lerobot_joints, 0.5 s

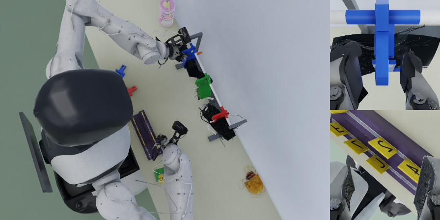R joints -8 -26 -8 -131 17 28 43, 256 -78 172, 2 54 -84, 47 -75 -47, 61. L joints -12 -26 18 -118 -14 51 -15, 521 260 288, 78 0 -63, 0 -100 -1, 34. Camera 193 -221 1330, 11 23 -97, 92 -40 1
{"right_j1.pos": -8.5, "right_j2.pos": -26.4, "right_j3.pos": -8.2, "right_j4.pos": -130.8, "right_j5.pos": 17.0, "right_j6.pos": 27.6, "right_j7.pos": 43.0, "right_grip.pos": 51, "left_j1.pos": -11.9, "left_j2.pos": -25.7, "left_j3.pos": 17.9, "left_j4.pos": -118.1, "left_j5.pos": -13.7, "left_j6.pos": 50.8, "left_j7.pos": -15.1, "left_grip.pos": 28}

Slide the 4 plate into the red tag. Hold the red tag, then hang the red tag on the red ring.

{"right_j1.pos": -3.3, "right_j2.pos": -33.8, "right_j3.pos": -13.4, "right_j4.pos": -129.0, "right_j5.pos": 4.2, "right_j6.pos": 21.8, "right_j7.pos": 54.4, "right_grip.pos": 28, "left_j1.pos": -28.0, "left_j2.pos": -21.5, "left_j3.pos": 32.0, "left_j4.pos": -130.0, "left_j5.pos": -31.1, "left_j6.pos": 57.4, "left_j7.pos": -4.4, "left_grip.pos": 73}
